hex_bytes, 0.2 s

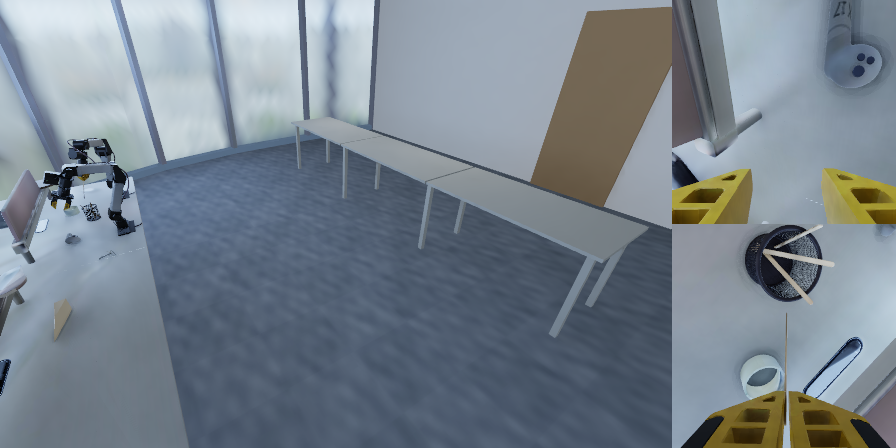R -1783 856 2082, -8 93 -37, -20 -37 -91, 1. L -1661 878 1690, -40 88 -26, 74 47 47, 33. Camera 1129, 0 51 86, 100 0 0

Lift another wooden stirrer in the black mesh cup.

8528398178178097C8FFF800800800800800800A61
